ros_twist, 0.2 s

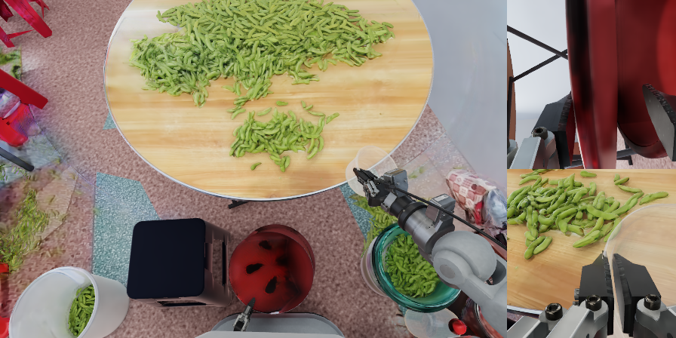R 449 -210 133, 76 43 -48, 40 -90 -18, 7. L 137 77 -364, 87 -45 -19, -21 1 -98, 42. Camera 143 -4 880, 38 7 -92, 2 -100 -6

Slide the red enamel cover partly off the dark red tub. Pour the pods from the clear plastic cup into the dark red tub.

right_twist: {linear: {x: 0.132, y: 0.015, z: -0.011}, angular: {x: -0.36, y: -0.09, z: 0.12}}
right_gripper: {position: 0.000}
left_twist: {linear: {x: -0.001, y: -0.004, z: -0.032}, angular: {x: 0.01, y: -0.01, z: -0.04}}
left_gripper: {position: 0.029}
